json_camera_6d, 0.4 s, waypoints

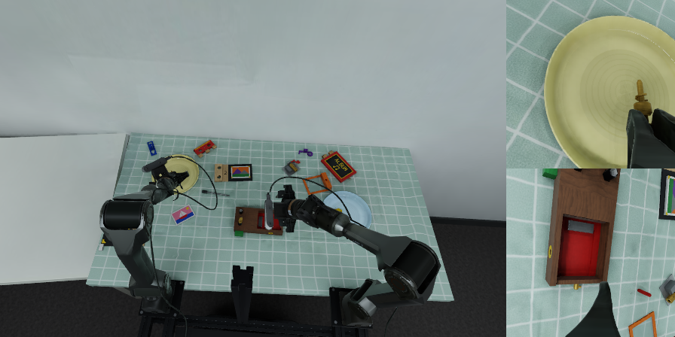R 87 126 964, -29 7 96, -3 -100 6, 58. L -302 36 1107, -10 -14 99, 92 -40 3, 12. Camera 1025, 3 -53 -85
{"right": {"position": [0.087, 0.126, 0.964], "rotation": [-0.957, 0.010, -0.290, -0.028, -0.998, 0.060], "gripper": 0.058}, "left": {"position": [-0.302, 0.036, 1.107], "rotation": [-0.388, -0.906, -0.168, 0.916, -0.399, 0.032], "gripper": 0.012}}

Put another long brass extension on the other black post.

{"right": {"position": [0.109, 0.119, 0.954], "rotation": [-0.964, -0.059, -0.260, 0.042, -0.997, 0.070], "gripper": 0.059}, "left": {"position": [-0.245, 0.021, 1.085], "rotation": [-0.641, -0.768, -0.004, 0.762, -0.635, -0.126], "gripper": 0.000}}
